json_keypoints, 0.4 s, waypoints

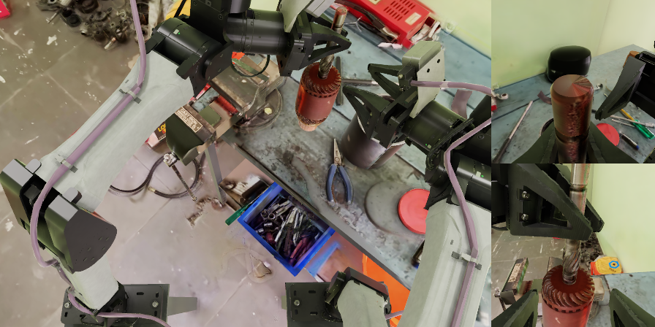R 303 -218 376, 73 66 -16, 67 -74 -1, 50. L 357 -182 404, 6 -97 -22, -99 -9 13, 15. Camera 9 -47 816, 36 1 -93, -1 -100 -1
{"right": {"points": [214.9, -297.1, 395.4, 279.4, -191.8, 376.5, 326.0, -243.6, 375.6]}, "left": {"points": [349.4, -64.8, 430.1, 339.6, -183.3, 406.5, 374.3, -180.0, 401.9]}}

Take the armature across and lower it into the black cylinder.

{"right": {"points": [214.9, -297.1, 395.6, 279.3, -191.7, 376.6, 326.1, -243.6, 375.6]}, "left": {"points": [347.6, -69.4, 448.8, 340.6, -188.5, 432.5, 360.6, -188.2, 433.5]}}
